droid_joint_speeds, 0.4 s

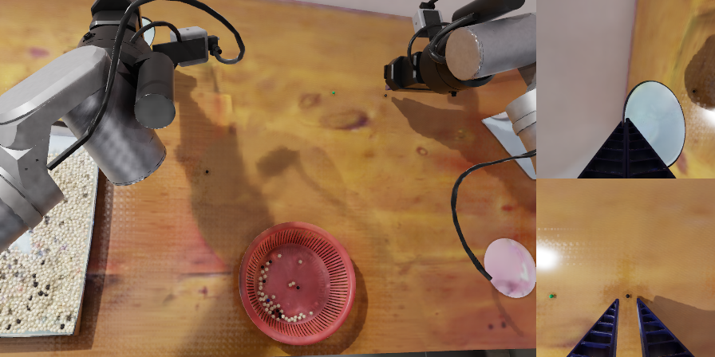R joints -55 -19 13 -50 -23 68 -75, 560 -213 40, 40 1 -91, 1 -100 0, 23. L joints -34 54 -39 -99 8 48 111, 570 270 162, 83 -3 -56, -56 -8 -82, 2. Camera 150 198 699, 31 -21 -93, -6 -98 20

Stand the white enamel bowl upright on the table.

[0.00, 0.00, 0.00, 0.00, 0.00, 0.00, 0.00, 0.77, 0.10, 0.01, 0.46, 0.01, 0.50, 0.10, -0.52, 1.00]
